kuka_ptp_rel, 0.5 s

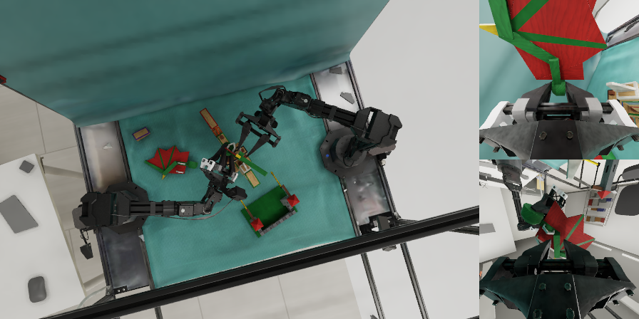R joints -36 -3 13 84 77 79, 61 -41 379, -67 73 -14, -73 -68 -4, 28. L joints -14 3 21 99 71 -60, 87 9 326, 82 -57 0, -31 -45 -84, 28. Camera -94 22 1495, 12 -4 -99, -24 -97 1

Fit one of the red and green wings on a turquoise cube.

R: PTP_REL {A1 1.25, A2 0.39, A3 -0.30, A4 0.21, A5 -1.25, A6 0.08}
R: GRIP(27.8)
L: GRIP(0.0)
